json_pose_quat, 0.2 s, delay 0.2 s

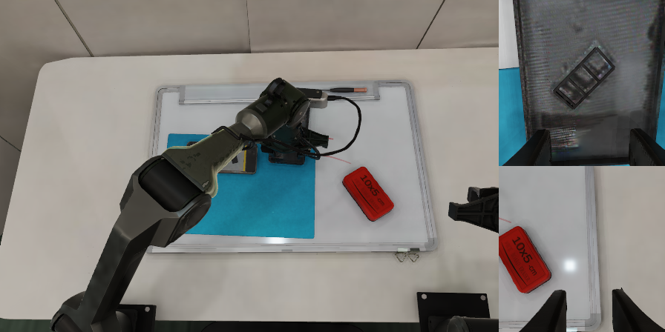R 199 -302 253, 56 4 -83, 1 -100 -5, 25. L 366 -18 36, 3 -2 -100, -11 -99 2, 46. Camera 2 12 874, 37 5 -93, 2 -100 -5
{"right": {"position": [0.199, -0.302, 0.253], "rotation": [0.024, -0.956, 0.002, -0.293], "gripper": 0.025}, "left": {"position": [0.366, -0.018, 0.036], "rotation": [0.011, 0.998, -0.056, 0.017], "gripper": 0.046}}

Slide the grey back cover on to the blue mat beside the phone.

{"right": {"position": [0.199, -0.303, 0.253]}, "left": {"position": [0.364, -0.018, 0.025], "rotation": [0.003, 0.998, -0.056, 0.017]}}
